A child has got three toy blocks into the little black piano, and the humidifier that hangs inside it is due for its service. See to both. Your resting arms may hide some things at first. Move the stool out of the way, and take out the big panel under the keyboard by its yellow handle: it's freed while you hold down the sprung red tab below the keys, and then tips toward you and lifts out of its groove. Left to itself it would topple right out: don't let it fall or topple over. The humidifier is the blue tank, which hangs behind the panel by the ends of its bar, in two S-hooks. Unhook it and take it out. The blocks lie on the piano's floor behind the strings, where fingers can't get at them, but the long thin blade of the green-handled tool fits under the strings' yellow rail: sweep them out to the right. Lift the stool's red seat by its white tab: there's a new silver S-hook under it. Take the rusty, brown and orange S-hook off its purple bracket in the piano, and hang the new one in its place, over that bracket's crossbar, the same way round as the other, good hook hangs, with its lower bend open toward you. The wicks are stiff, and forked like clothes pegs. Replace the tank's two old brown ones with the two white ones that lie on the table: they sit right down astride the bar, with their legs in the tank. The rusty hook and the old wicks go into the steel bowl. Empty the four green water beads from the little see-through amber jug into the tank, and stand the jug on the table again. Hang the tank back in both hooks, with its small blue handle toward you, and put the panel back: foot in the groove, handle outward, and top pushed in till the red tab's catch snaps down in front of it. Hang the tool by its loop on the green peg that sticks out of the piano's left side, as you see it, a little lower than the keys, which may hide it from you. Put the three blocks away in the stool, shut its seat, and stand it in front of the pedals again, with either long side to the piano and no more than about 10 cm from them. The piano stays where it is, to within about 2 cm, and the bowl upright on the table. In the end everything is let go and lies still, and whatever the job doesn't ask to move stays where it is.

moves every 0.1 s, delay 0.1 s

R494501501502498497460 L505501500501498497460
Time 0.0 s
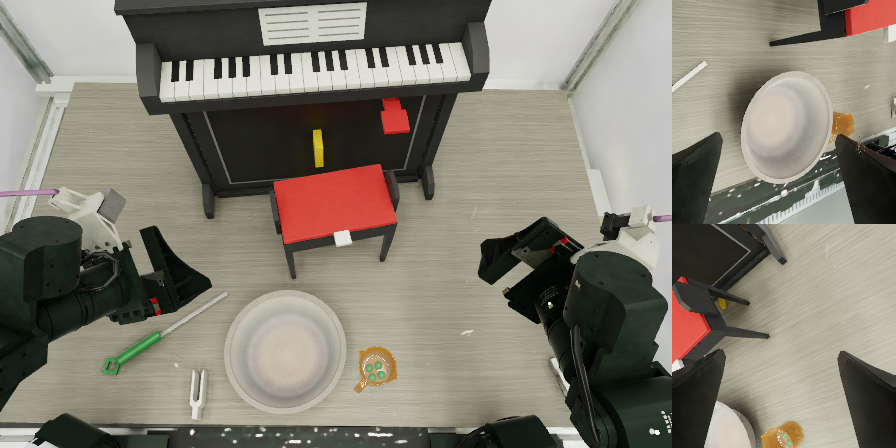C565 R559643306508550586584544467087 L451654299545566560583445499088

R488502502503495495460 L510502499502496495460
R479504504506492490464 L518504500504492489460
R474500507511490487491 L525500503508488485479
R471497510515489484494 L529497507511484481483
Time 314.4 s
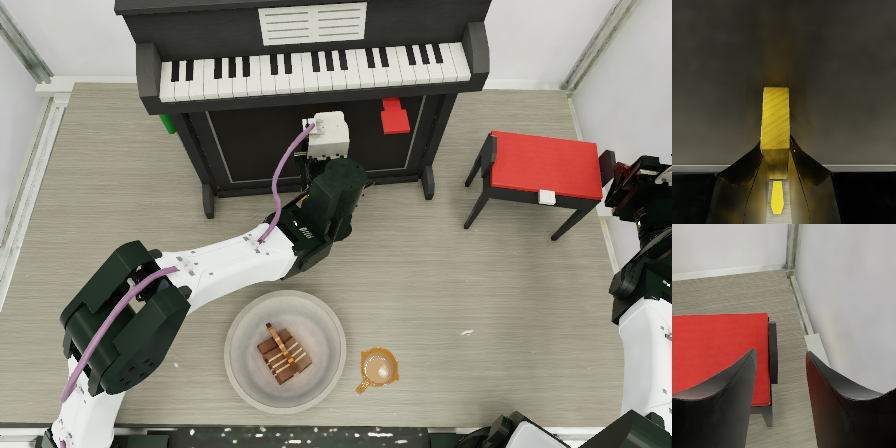C565 R611646343520513597598494480040 L495670366487516598599501513014

L497503511
L497503511
L497503511
L497503506499501500490
L498503502500501500490
L498503499501501500490
L498503499
L499503496502501500490
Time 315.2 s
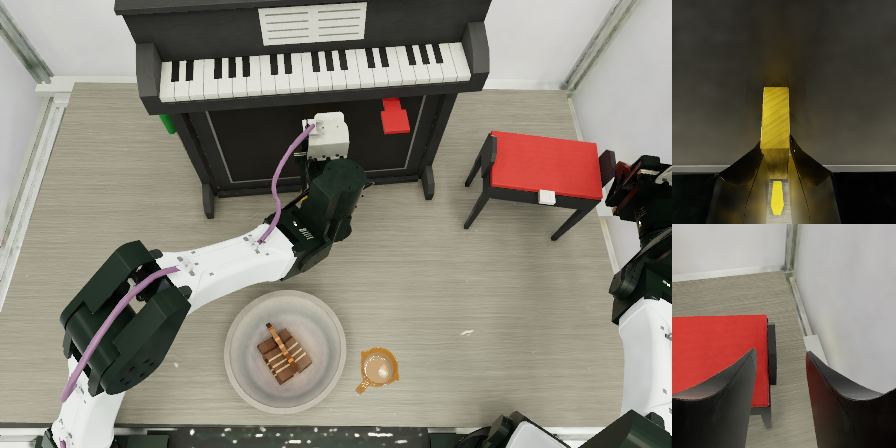C565 R611645343520513597598494480040 L495670366487515598599501513014

L499503493
L500503491502501500490
L500504489
L499503489
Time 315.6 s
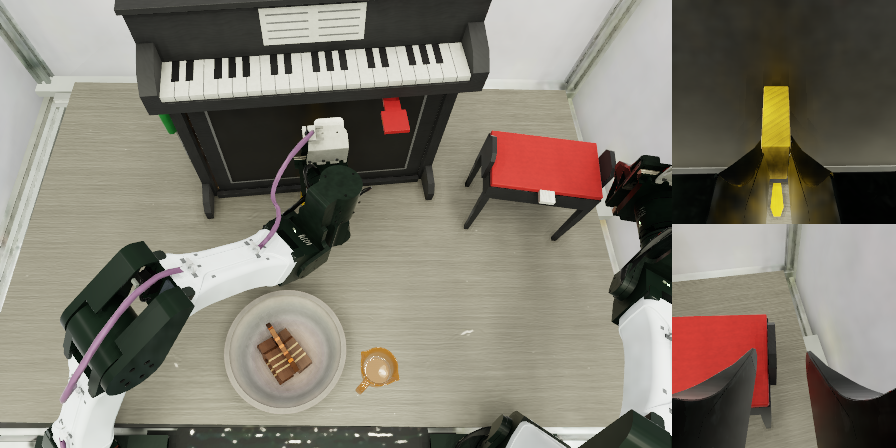C565 R611645343520513597598494480040 L495670365488512599599500512014

L497504491
L497504492
L497504492
L498504492
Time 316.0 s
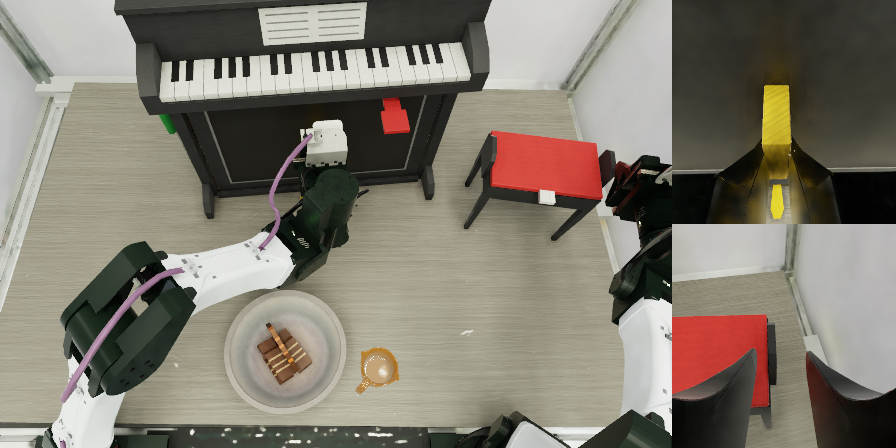C565 R611645343520513597598494480040 L495670365489510599599500511014

L498504492
L498504492
L498504493
L499504493
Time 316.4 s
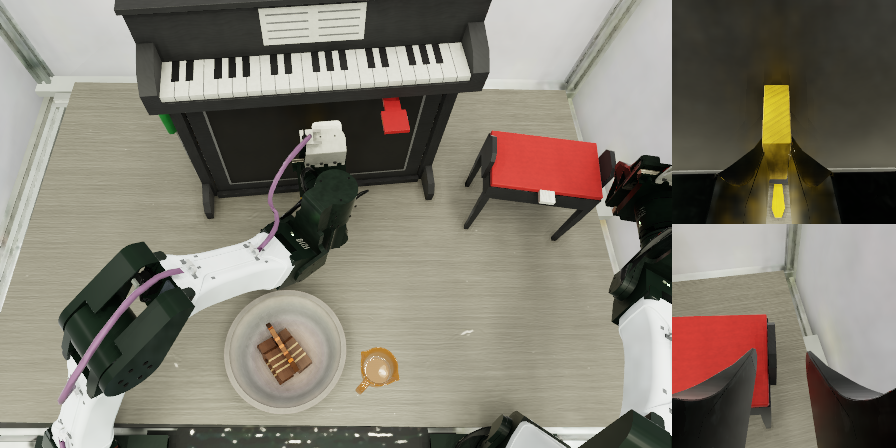C565 R611645343520513597598494480040 L495670365489510599599500511014

L499504494
L499504494
L499504494
L499504494
L499504494
L499504494
L499504494
L499504494
R500505507498499501500 L499502497499499501490
R500510515497498502500 L500500500500500500490
R500518523495496503500 L500500500500500500522
R500518530495495503500 L500500500500500500522
R499512526496496502500 L500499500500500500520
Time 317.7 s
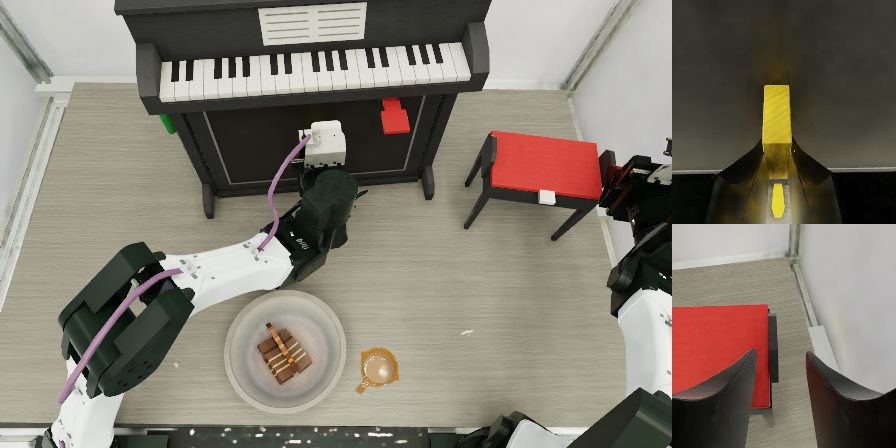C565 R611653347519519596598496482040 L494670364489510599599499511024

R499509519497497501500 L501495502
R499505512 L500494503
R500504509499498500500 L500494503
R501499508 L501493493
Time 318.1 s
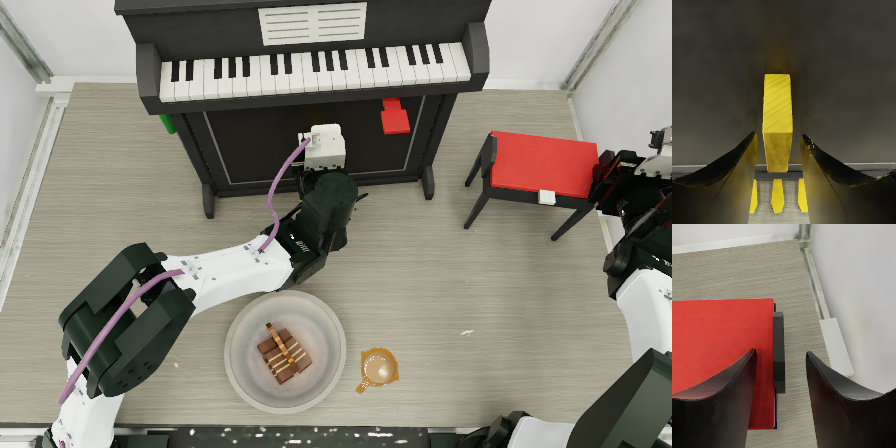C565 R611659351515525596599499484040 L495671364489511599599499511035

R500498507 L502493483
R500498505 L503492470
R499498504 L503492461
R499498504 L495490460500501500500
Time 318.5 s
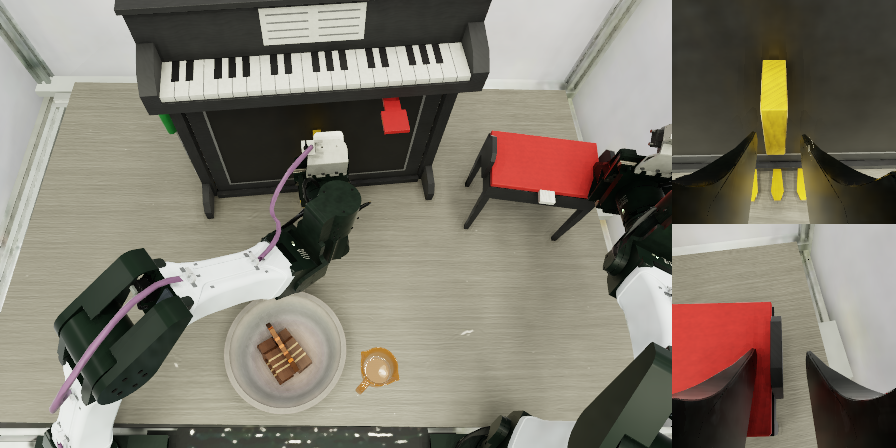C565 R611659352515524596599498485040 L496671359490511599599500510035

R499498504 L485489464499502500500
R499498504 L471488471497503500500
R499498502 L462487476496504500500
R499498501 L463489482495506500500
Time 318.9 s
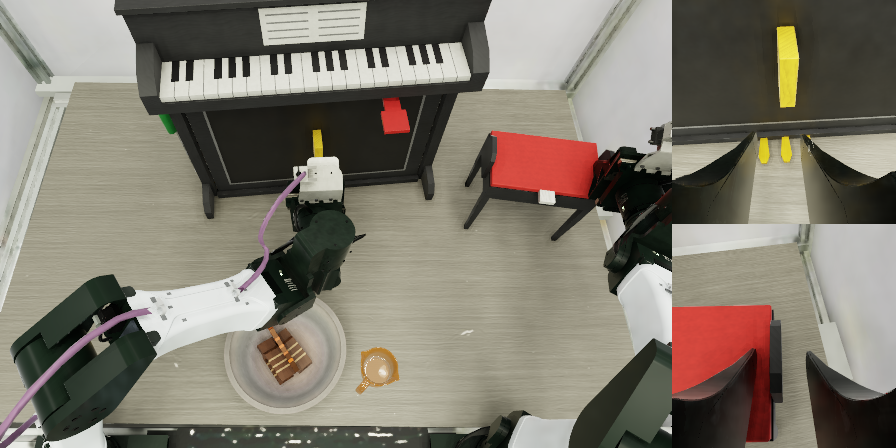C565 R611659353515524596599498485040 L492667347493512599600501507035

R499498500 L463494484493508501500
L464498485492509502500
L465503482491511503500
R499499500500500500460 L464503481490512503500
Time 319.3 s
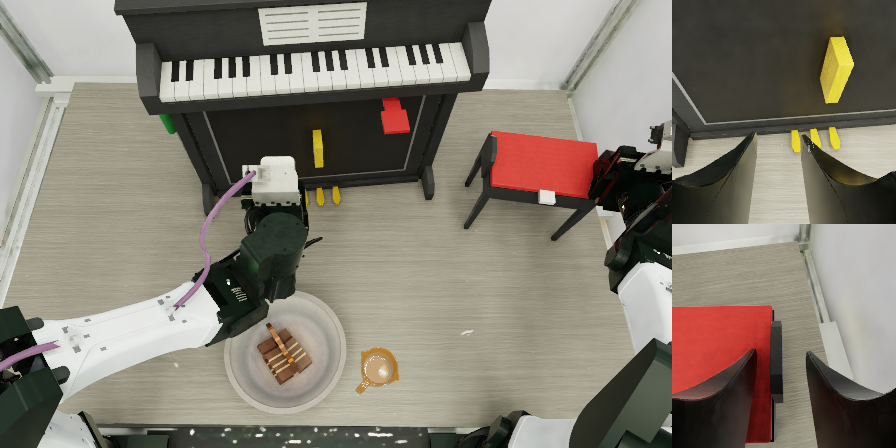C565 R611659353515525596599498485040 L479660341497515599600501503035

R499499500500500500460 L465502480490512503500
R499499500500500500474 L466503480490512503500
R500499499500501500494 L466505479489513504500
R501499499500501500494 L466508478489513505500
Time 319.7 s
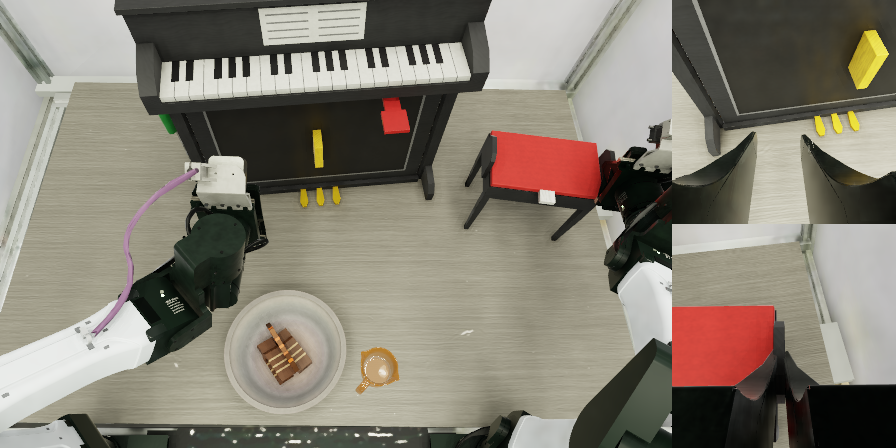C565 R611659353514525596599498486007 L466655335504520598600500496035

R501499499500501500494 L466510478488513506500
L467510476488514507500
L468511476488515507500
L468512476487515507500
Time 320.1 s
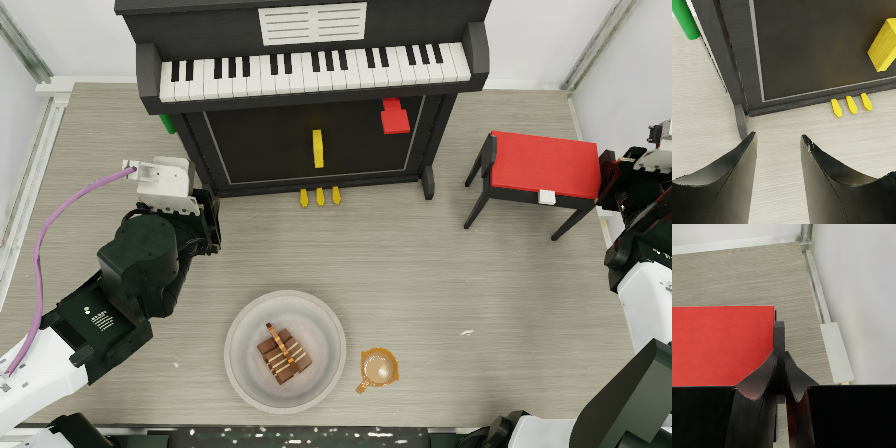C565 R611659353514525596599498486007 L453650330511525596599499489035

L468513475487515507500
L470514475486516507500
L471513475486517507500
R500494500 L473510475487517506500
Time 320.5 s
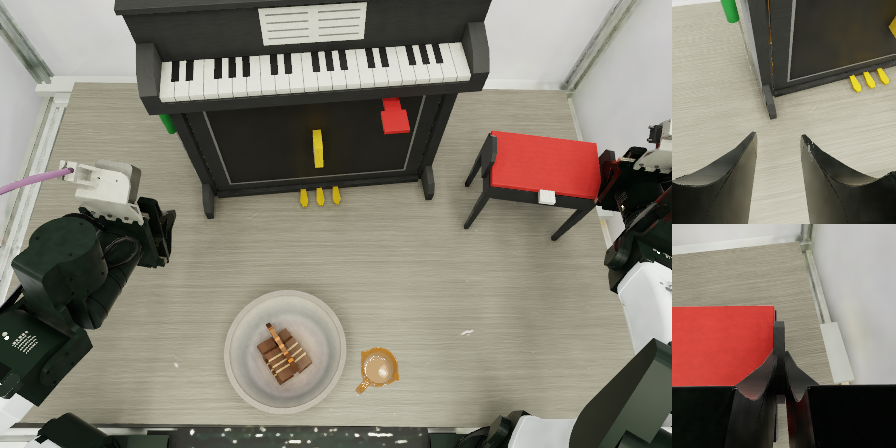C565 R611659353514525596599498486007 L439648324515532593599501483035

R500490499 L475504475488518505500
R499487499 L479496477490518503500
R500487499 L490494483493517502500
R500483499 L495496485493517501500
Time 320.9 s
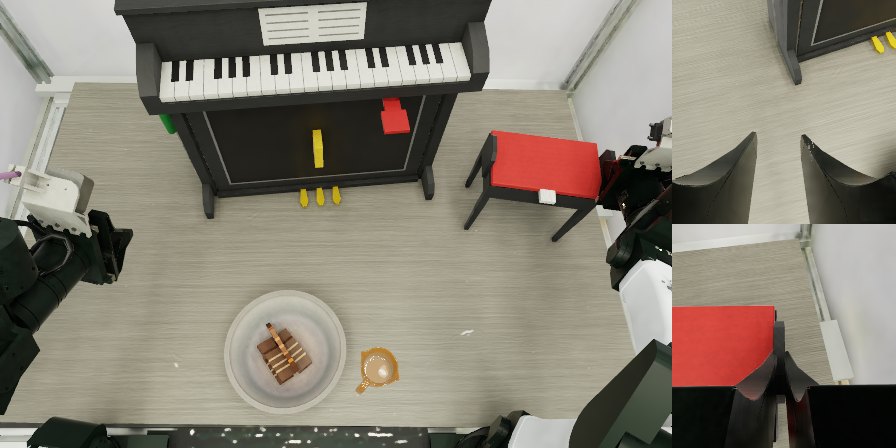C565 R611659353515527595599498485007 L425649317519542589598503478035

R500480500 L499499487494516501500
R500477500504499499494 L496497489495515500500
R500475501504499499494 L495495492496512500500
R500474501505499499494 L499495494497512500500
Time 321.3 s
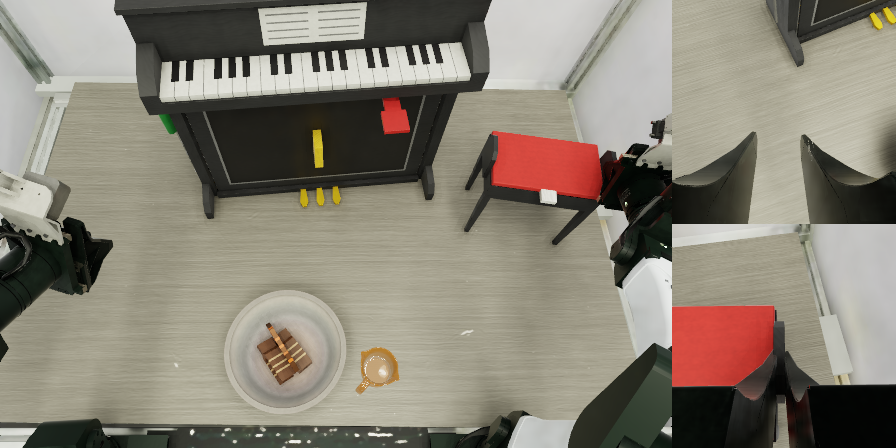C565 R611659353515530594599498485007 L420648313524547585596502471035

R500472502506499498494 L502496496497512500500
R500471502507499498494 L501497497498511499500
R500470503508499498494 L500497498498509499500
R501469503508499497494 L499496498498508499500
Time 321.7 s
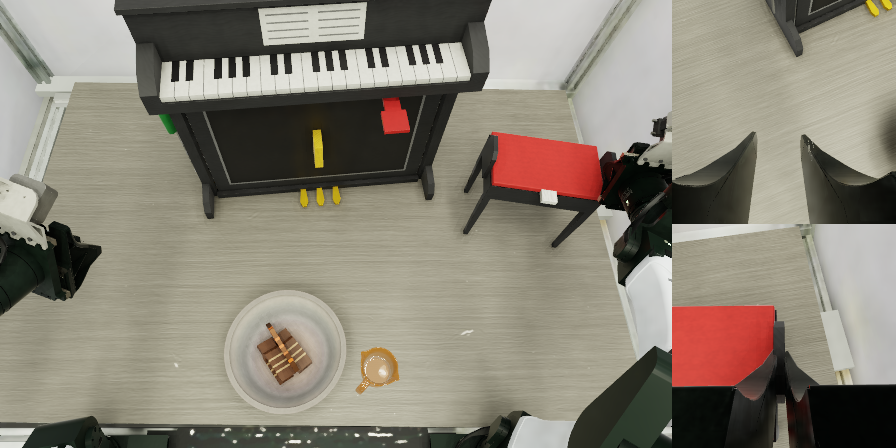C565 R611658352515532593599499485007 L418647311528549583594502467035

R501468504509499497494 L501495499499509499500
R501468504509499497494 L502495501499508499500
R501468504509499497494 L504497502499507498500
R502468504509499497494 L506497503500507498500
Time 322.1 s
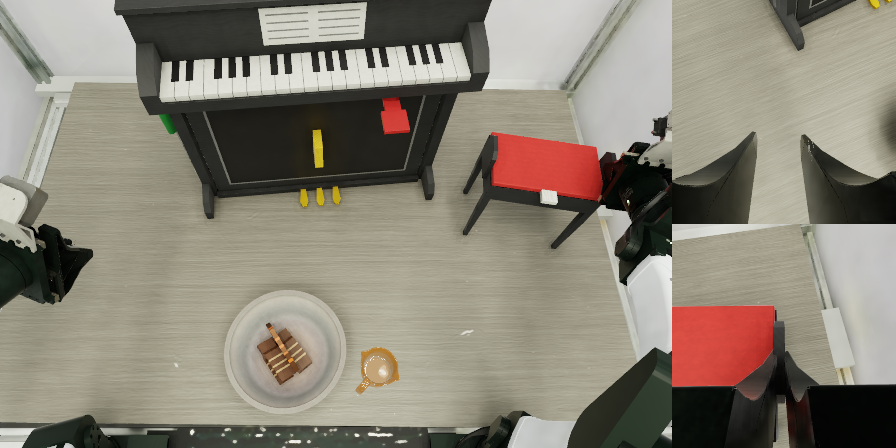C565 R611658352514533593599500485007 L416647309529550581593503464035

R502468505510499496494 L505496504500506498500
R502468505510499496494 L505496504501505498500
R501470505510499496494 L504496505500505498500
R500474505509499497494 L504496504501504498500
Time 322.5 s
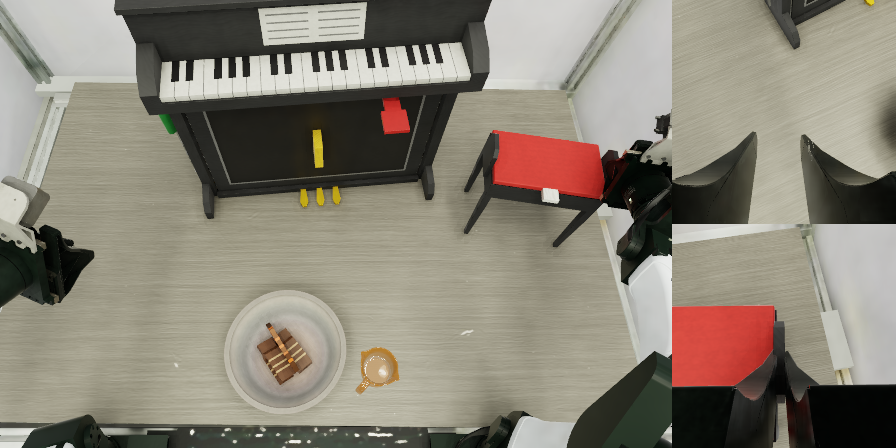C565 R611656352515532594599499485007 L417647309532551580593502462035

R500483505506499498494 L502496503501503499500
R499493503503499500494 L502498501
R499500502
R499504501
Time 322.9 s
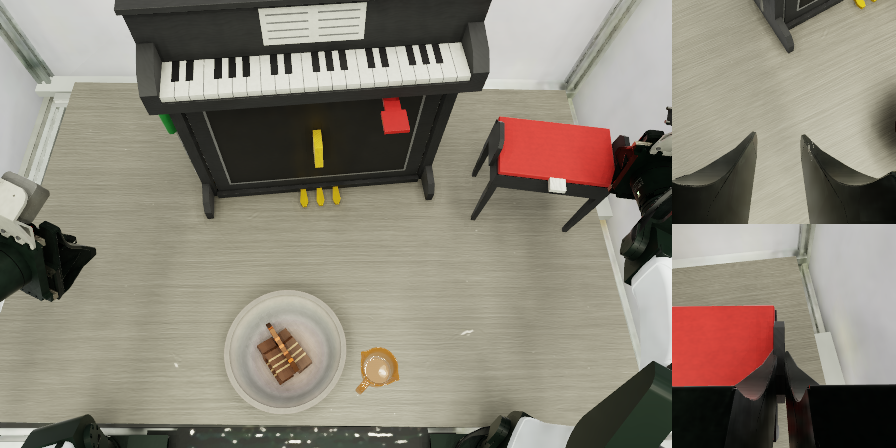C565 R611649353515524596599496486007 L418646310535550579591501459035

R499506500
R500506500
R500506500
R501506500
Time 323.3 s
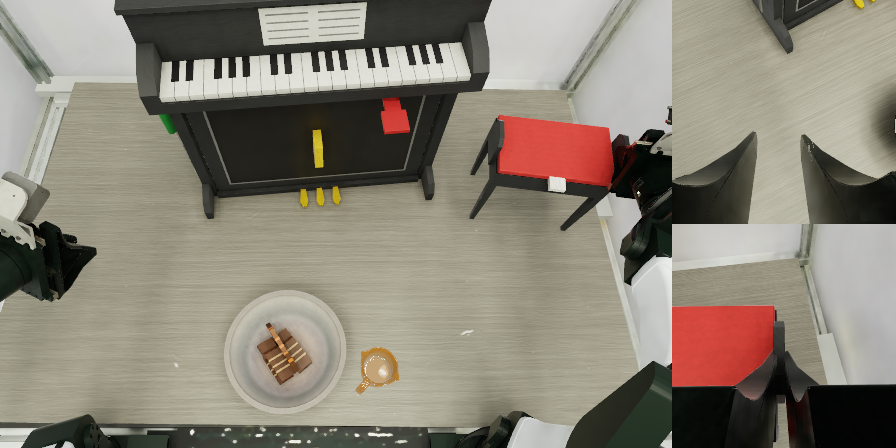C565 R611649353514524596599497486007 L418646310535550579591501459035

R500505500
R501505500
R501505500
R501505500
R488509491497495501494
R476512483495491501494
R468513471495491502494
R463512461495494502494
R459506460496496501494
R457503465497497501494
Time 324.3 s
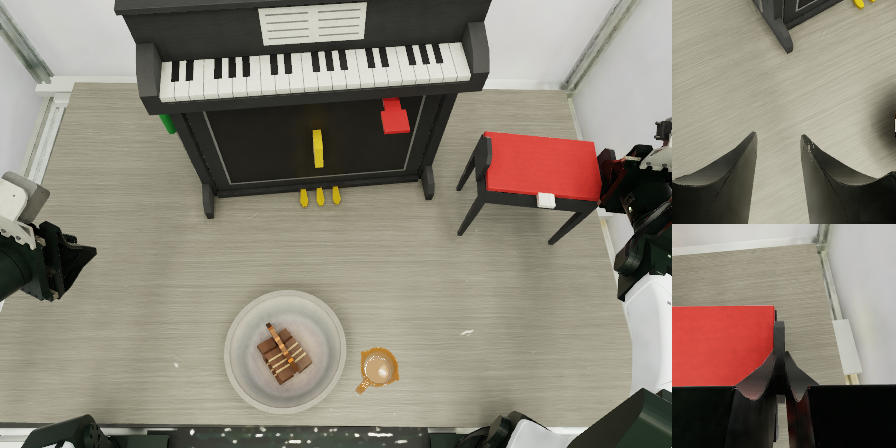C565 R604650347509526596600500491007 L418646310535550579591501459035

R467507476497498501494
R468513480496500502494
R468517482495503502494
R475518485495504502494
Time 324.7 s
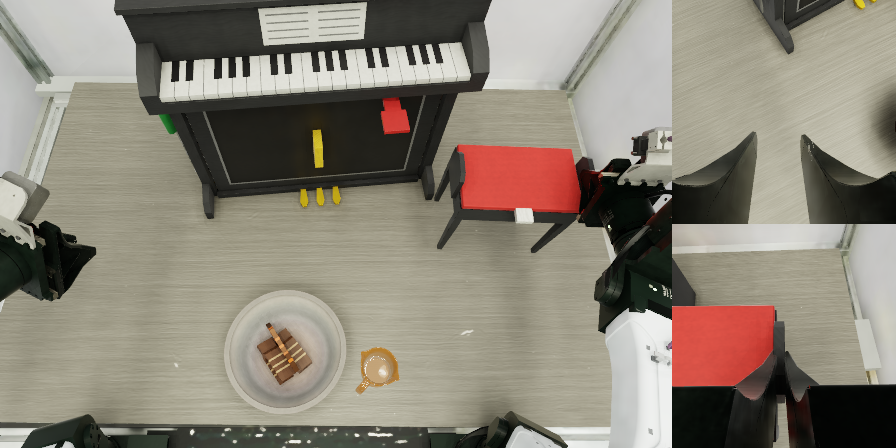C565 R592647340504524597600499496007 L418646310535550579591501459035

R469511489497503501494
R471506493499505500494
R476508494499506500494
R469508495499504501494
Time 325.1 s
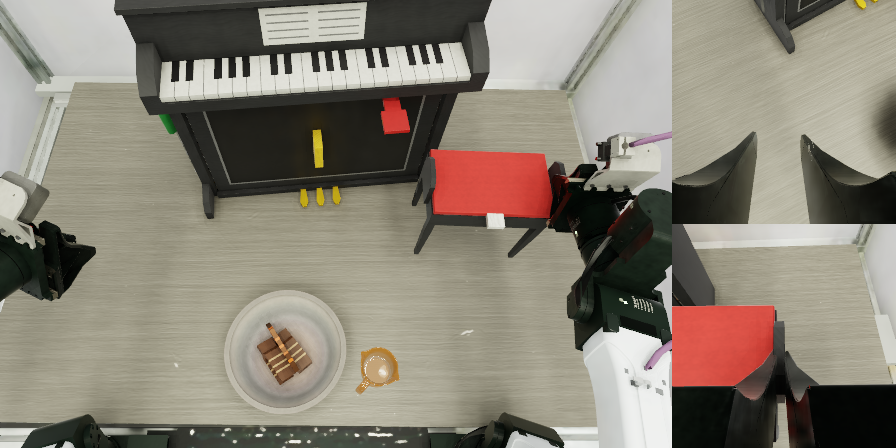C565 R580647339503524597600498498007 L418646310535550579591501459035

R471506496500505501494
R475505497500506500494
R470506497500505500494
R470505497501506501494
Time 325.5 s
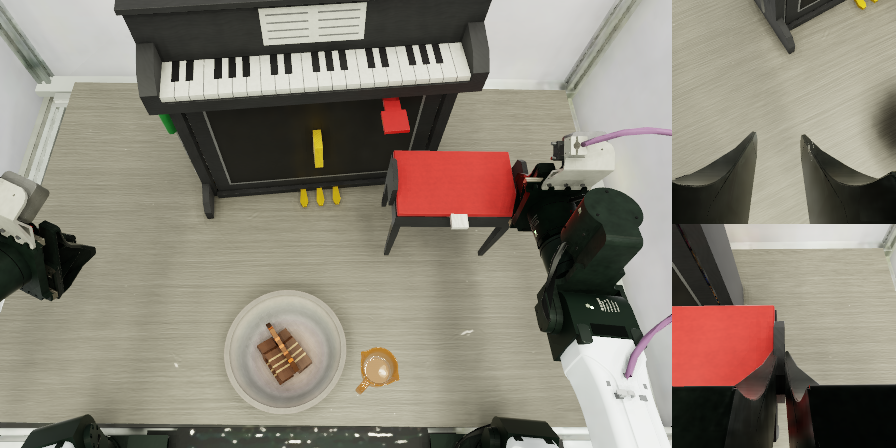C565 R567646339499523597600499501007 L418646310535550579591501459035

R475505497501507501494
R473504497501506501494
R472503499502506501494
R474503500502506501494
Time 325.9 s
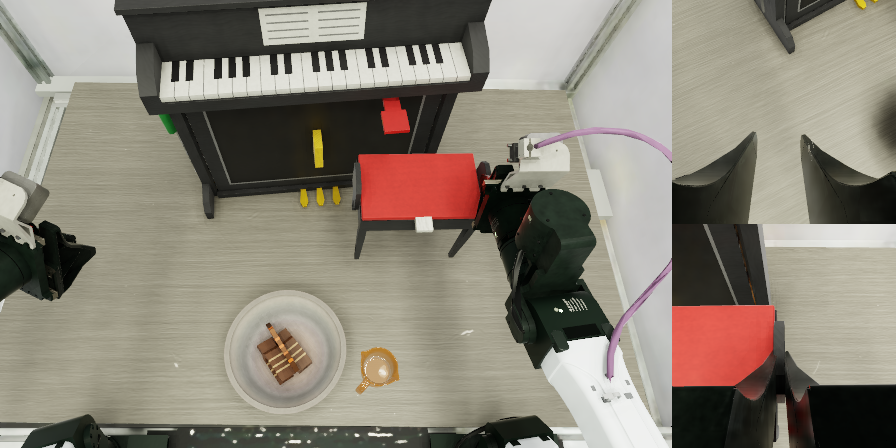C565 R554647338497523597600499503007 L418646310535550579591501459035

R470503502502505501494
R471502503501506501494
R473499504502506501494
R470494504503505501494
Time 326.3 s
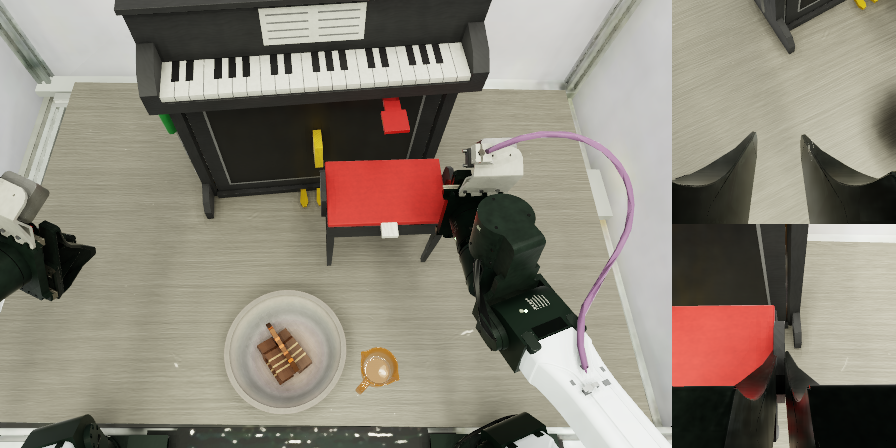C565 R541650338495525597600499506007 L418646310535550579591501459035

R469486506506504503494
R467482507507503503494
R465485507507501503494
R468489506506500502494
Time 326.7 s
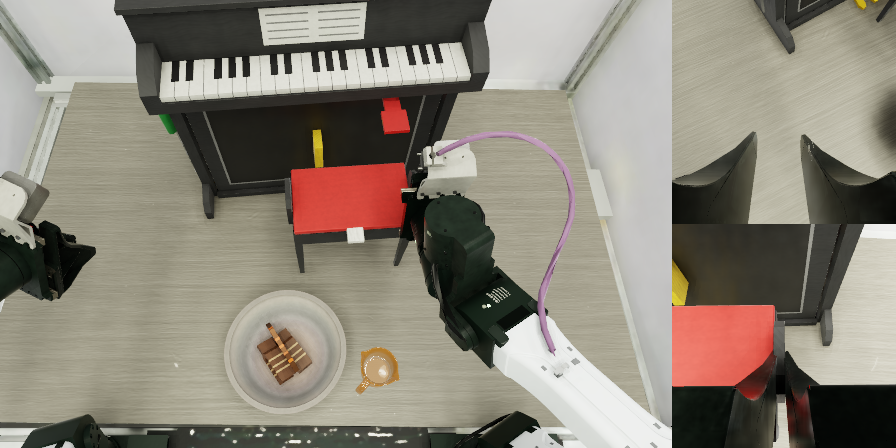C565 R528651337492526596600498509007 L418646310535550579591501459035

R475492506505501502494
R486499505505502501494
R495502505504503502494
R501501505504504502494
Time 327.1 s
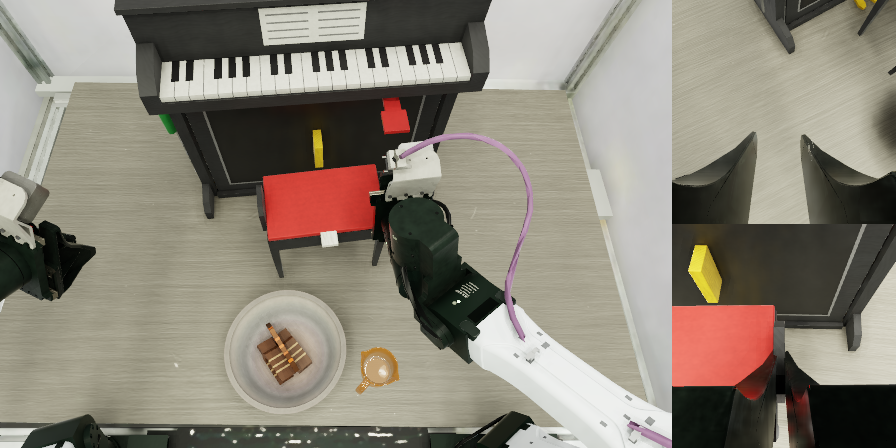C565 R519653338487525596599498514007 L418646310535550579591501459035

R504506503503504501494
R505512501502504500494
R506515500501504499494
R507516500500504498494
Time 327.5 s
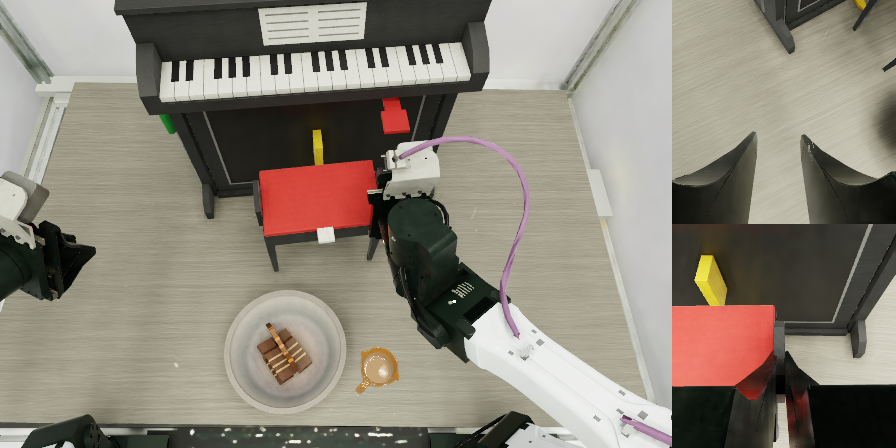C565 R518653339487523597599500514007 L418646310535550579591501459035

R506514500500504498494
R506513499499504498494
R507515498499504497494
R507514498499504497494
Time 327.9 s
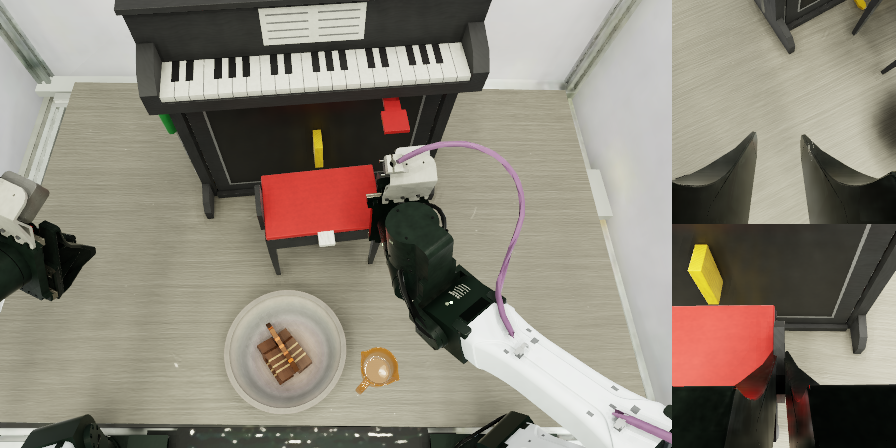C565 R518655339487524596599499513007 L418646310535550579591501459035

R507513498499504498494
R506510499500504498494
R506508499500504498494
R506508499500504498494
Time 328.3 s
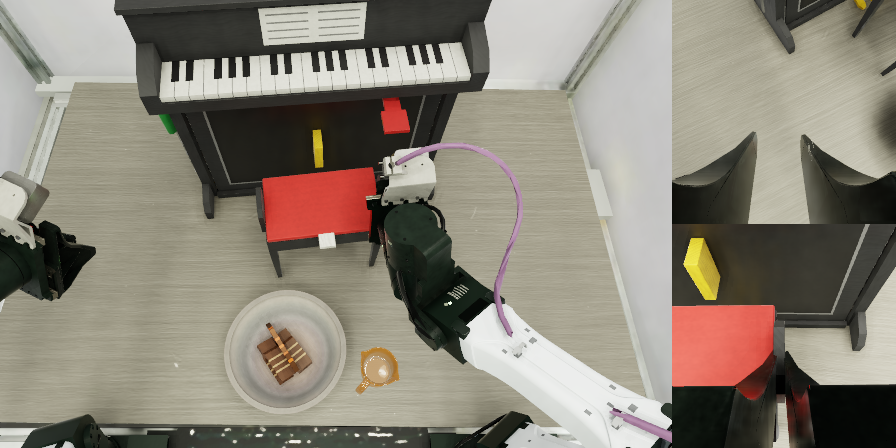C565 R518657338488525596599498513007 L418646310535550579591501459035

R506508499500503498494
R506508499500503499494
R504505500
R502500501
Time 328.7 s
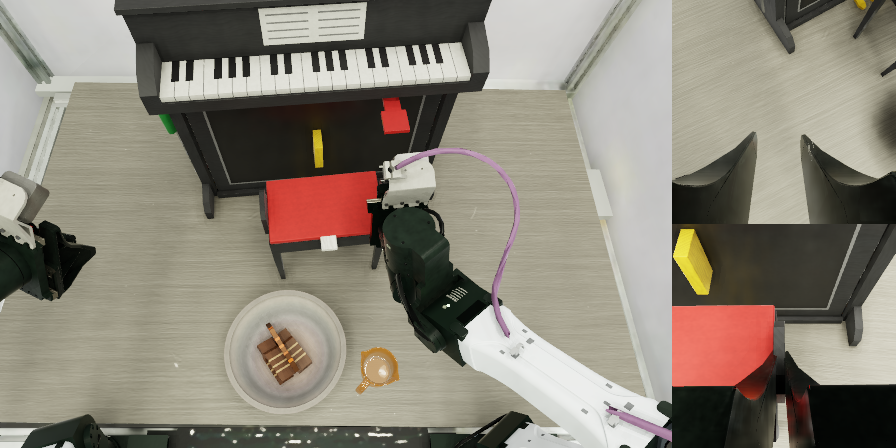C565 R520659338490525596599497511007 L418646310535550579591501459035

hold
hold
hold
hold
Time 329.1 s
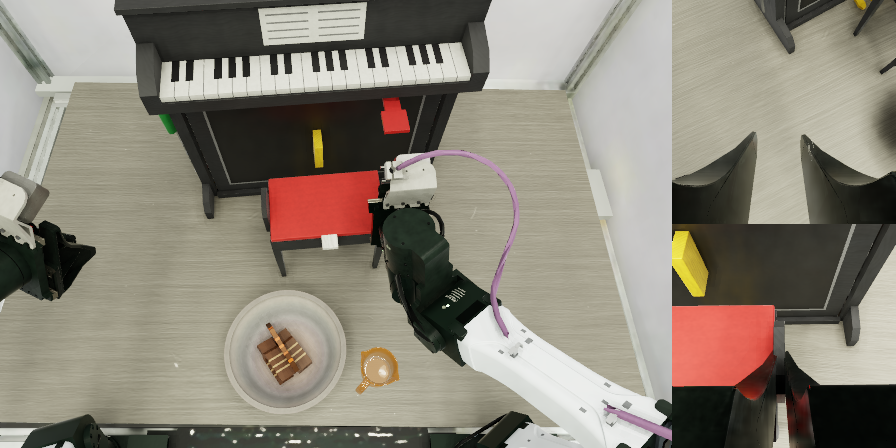C565 R520659338492525597600497509007 L418646310535550579591501459035

R499500500500499500534
R499500500500499500534
R500501499499499499529
R502507497497499496500
R502510496496499496500
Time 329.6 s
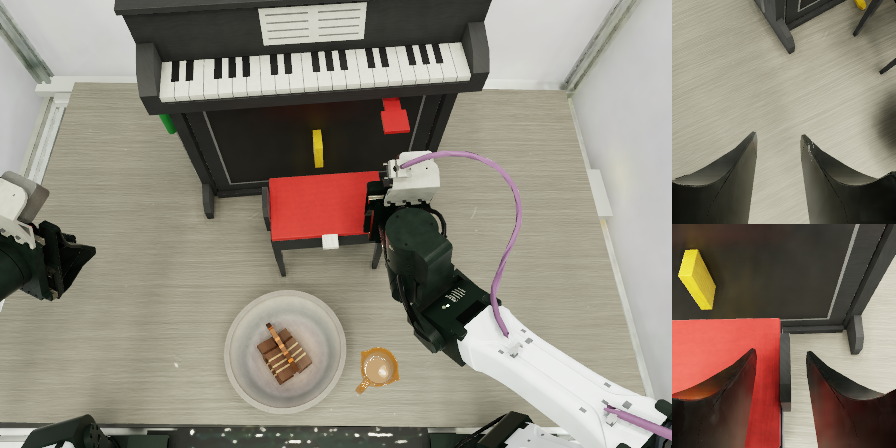C565 R519656339491521597600500509040 L418646310535550579591501459035

R502510496496499496500
R502509497496499496500
R503505487497499496500
R503500477498499497500
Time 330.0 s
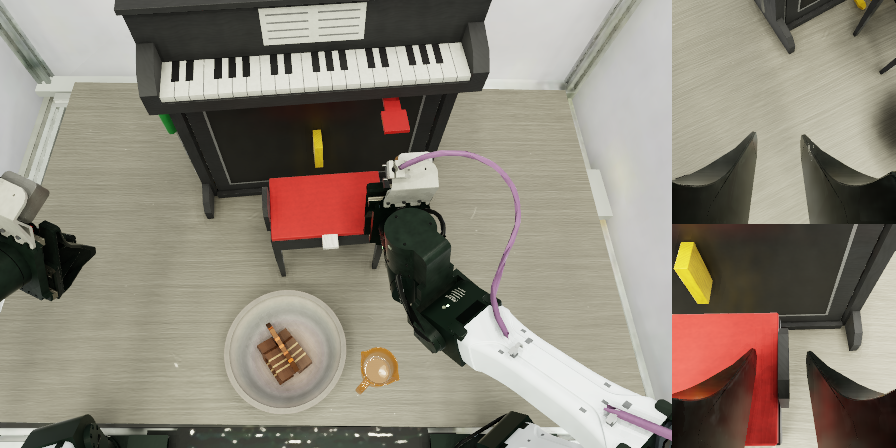C565 R520658338491523597600499509040 L418646310535550579591501459035

R504494465
R508492460
R511497467499503499500
R514500474498504498500
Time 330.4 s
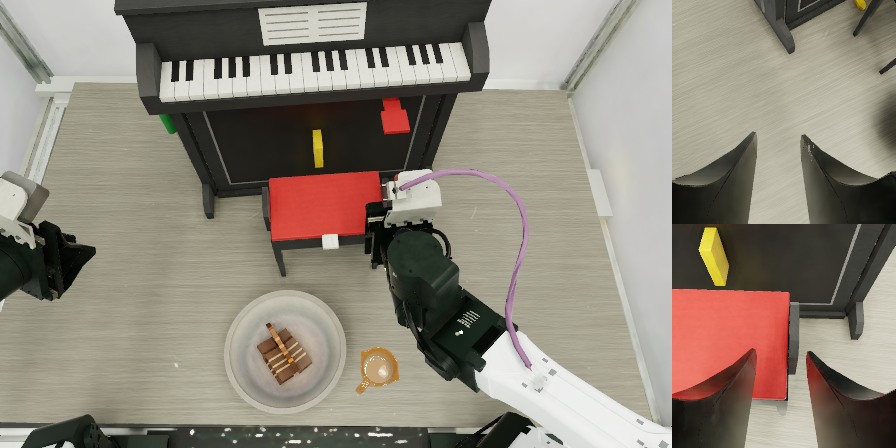C565 R519653329487522597599498514040 L418646310535550579591501459035

R515504479497505498500
R514506481496504497500
R513504483497504498500
R512505486497504498500
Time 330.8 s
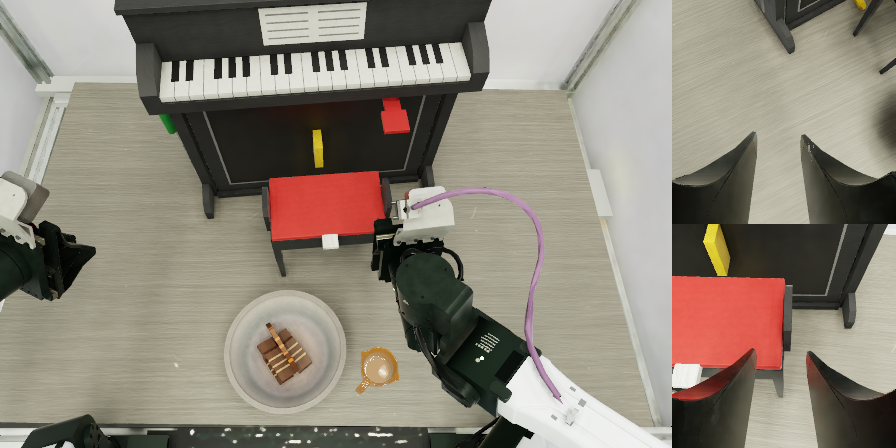C565 R521651322487522597599498513040 L418646310535550579591501459035

R510505489498504498500
R509504490498503498500
R509503491499503499500
R509502491499503499500
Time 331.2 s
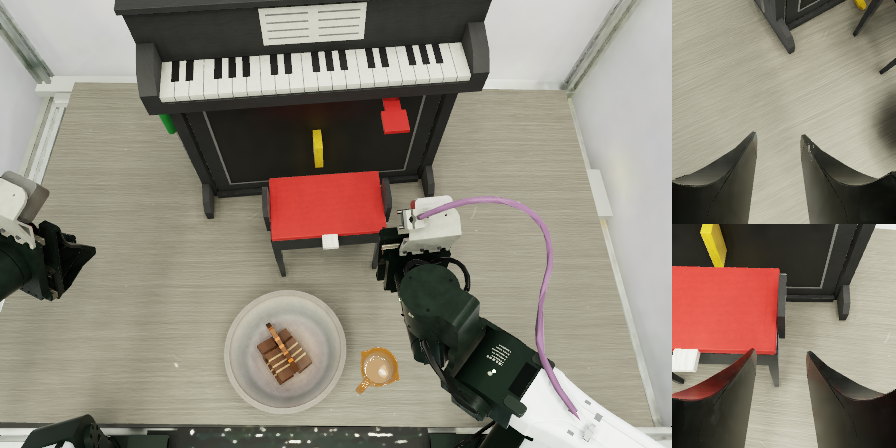C565 R523650319488524596599497513040 L418646310535550579591501459035

R508502492499503499500
R506504495499503499500
R505505497499503499500
R504505499499503499500
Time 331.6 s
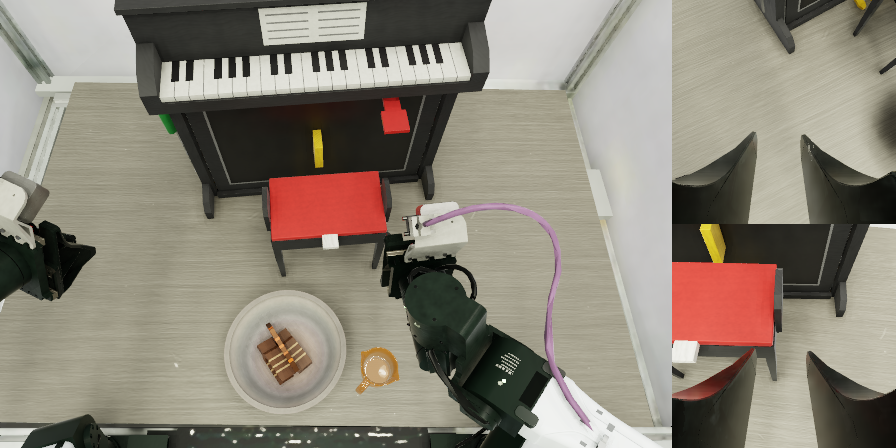C565 R524650317488524596599497513040 L418646310535550579591501459035

R504504500499503500500
R504504500
R503503500
R503503500
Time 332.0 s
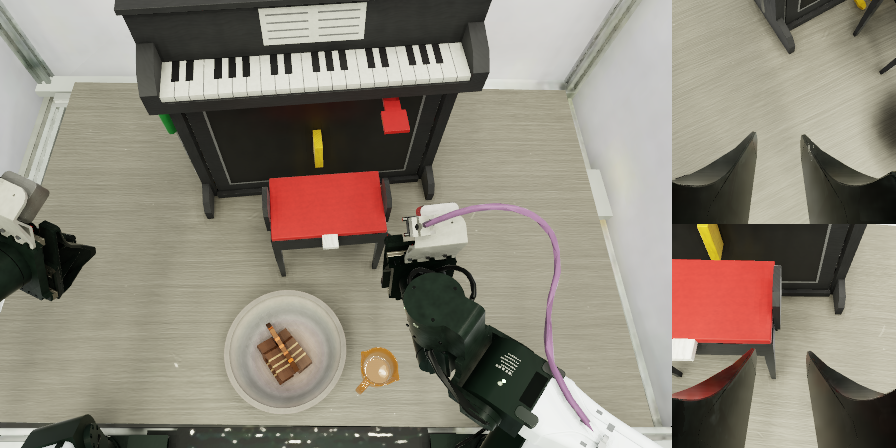C565 R524650316489524596599497512040 L418646310535550579591501459035

R502503500
R501502500
R500503500
R500503500
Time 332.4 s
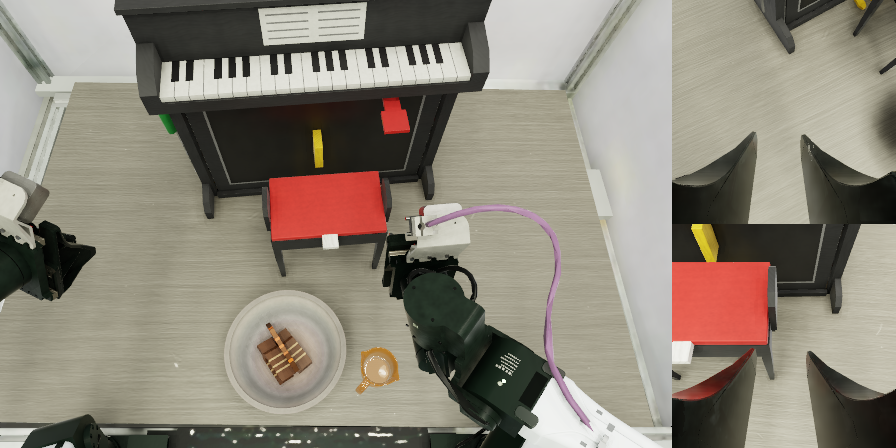C565 R525650316491524597600498510040 L418646310535550579591501459035

R500502500
R499502500
hold
hold
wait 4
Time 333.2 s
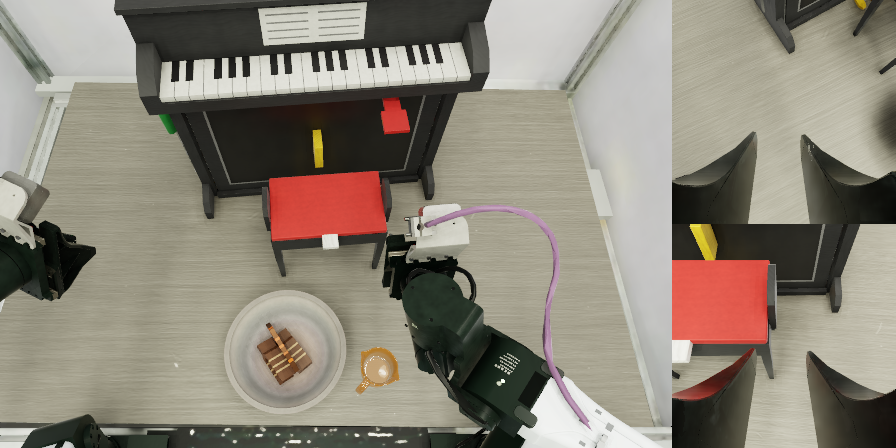C565 R525651316491525597599497510040 L418646310535550579591501459035

hold
hold
hold
hold
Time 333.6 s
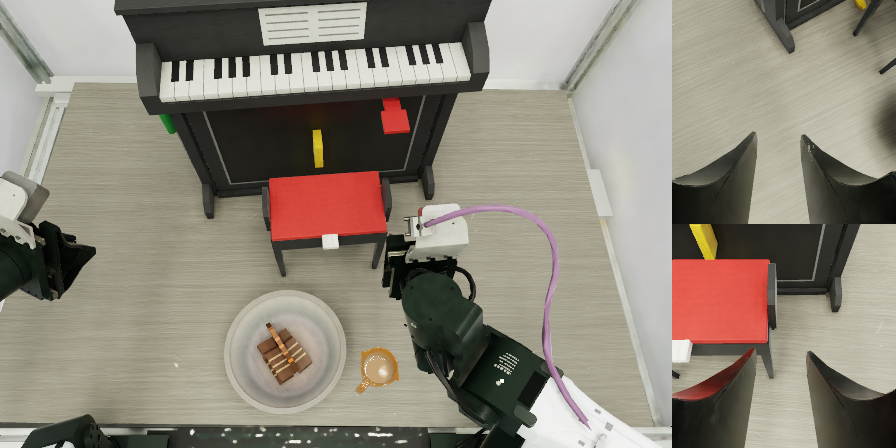C565 R525651316491525597599497510040 L418646310535550579591501459035

hold
hold
hold
hold
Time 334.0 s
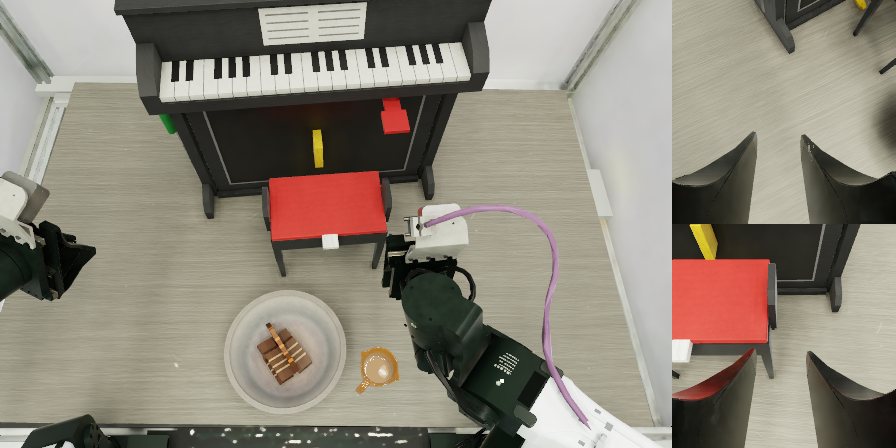C565 R525651316491525597599497510040 L418646310535550579591501459035

done
